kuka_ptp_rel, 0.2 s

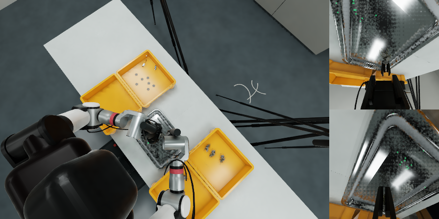R joints -51 -23 40 -84 -42 86 23, 303 -40 55, 0 0 -100, -86 -51 0, 3. L joints -35 24 -35 -116 28 84 -84, 273 4 131, 10 -19 -98, 86 51 -1, 31. Camera 301 -21 1019, 12 14 -98, 78 -63 0

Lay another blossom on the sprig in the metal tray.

R: GRIP(0.0)
L: PTP_REL {A1 -0.22, A2 0.59, A3 -0.13, A4 -0.41, A5 0.34, A6 -0.03, A7 -0.34}
L: GRIP(32.2)
